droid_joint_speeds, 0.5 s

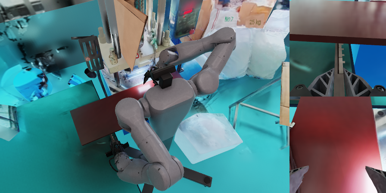R joints -151 33 138 -132 68 28 25, 261 -22 151, -2 57 -82, 100 4 0, 82. L joints 0 98 66 -122 -21 -27 -26, 70 300 15, 88 4 -47, 5 -100 1, 13. Camera -396 307 1159, 50 -24 -83, -43 -90 0

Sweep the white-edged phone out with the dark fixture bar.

[0.00, 0.00, 0.00, 0.00, 0.00, 0.00, 0.00, 0.00, 0.03, -0.01, -0.05, 0.09, -0.13, -0.07, -0.04, 1.00]
